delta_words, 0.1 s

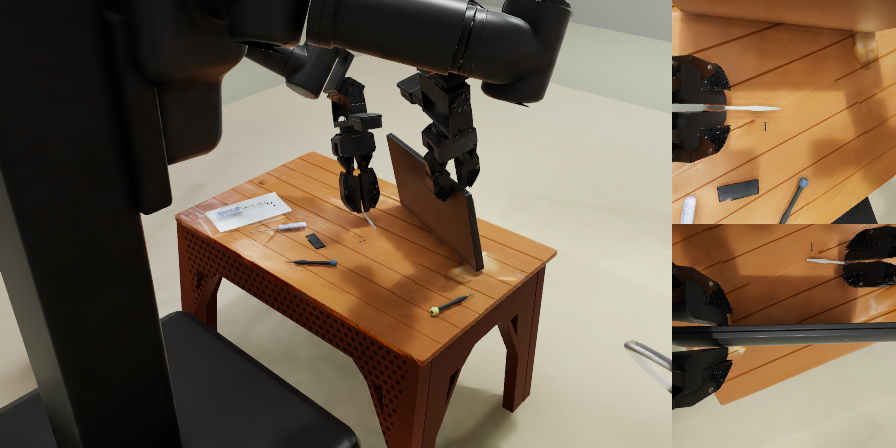R 222 632 1136, 19 93 31, 87 -31 39, 25. L 54 752 1278, 14 92 -38, -93 -1 -37, 7. Camera 800, 0 53 85, 100 0 0

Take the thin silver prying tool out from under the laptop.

R right 0 close 7 L right 4 up 4 near 1 tipright 1 close 7
